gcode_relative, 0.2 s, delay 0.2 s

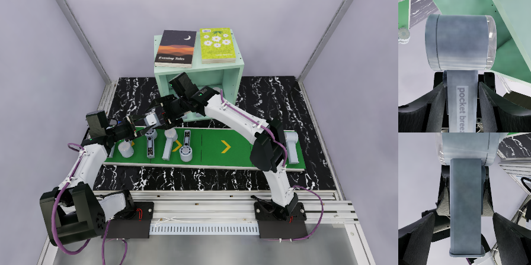R 300 196 251, 6 78 -62, -73 -39 -56, 67. L 310 219 217, 64 -65 -41, 74 38 56, 37. Camera -117 8 853, 51 1 -86, 1 -100 -1

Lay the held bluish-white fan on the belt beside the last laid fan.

T1 G91 G1 X-1.6 Y-0.3 Z-1.0 A-0.2 B0.2 C0.2 S13.8
T2 G91 G1 X0.6 Y1.0 Z-0.8 A0.3 B0.1 C0.4 S0.0
